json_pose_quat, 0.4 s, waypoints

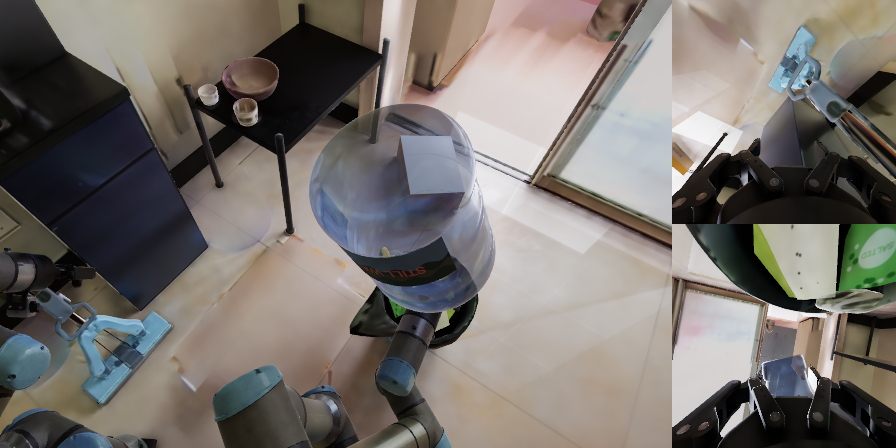R 449 -510 404, 91 -41 -7, 40 90 -16, 68. L 377 369 422, 45 1 -89, -2 100 0, 88. Camera -17 -273 1278, 55 3 -83, 5 -100 0
{"right": {"position": [0.449, -0.510, 0.404], "rotation": [0.653, 0.098, 0.725, -0.196], "gripper": 0.068}, "left": {"position": [0.377, 0.369, 0.422], "rotation": [0.231, -0.011, 0.973, 0.004], "gripper": 0.088}}

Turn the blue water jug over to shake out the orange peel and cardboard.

{"right": {"position": [0.450, -0.510, 0.399], "rotation": [0.650, 0.113, 0.730, -0.179], "gripper": 0.026}}
